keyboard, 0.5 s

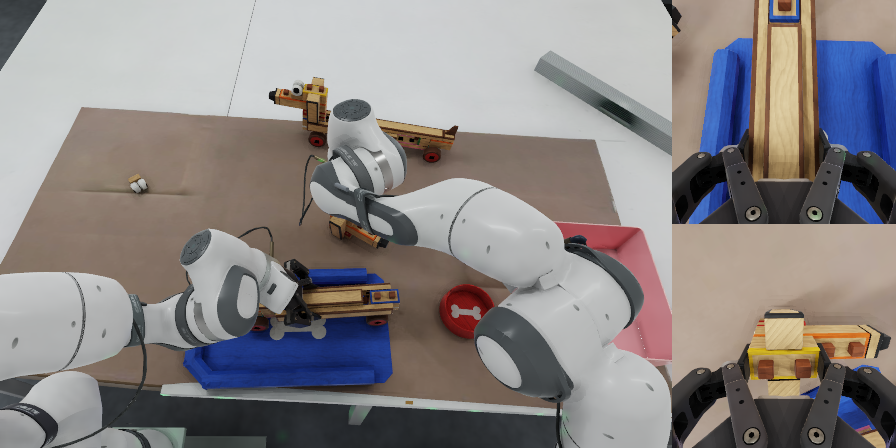R 40 892 564, 0 100 1, 85 0 -52, 64. L -28 905 333, 55 83 3, 6 0 -100, 64. Camera 975, 2 86 51, 100 -2 0

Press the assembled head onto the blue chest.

R> r1 x40 L> w1 x40
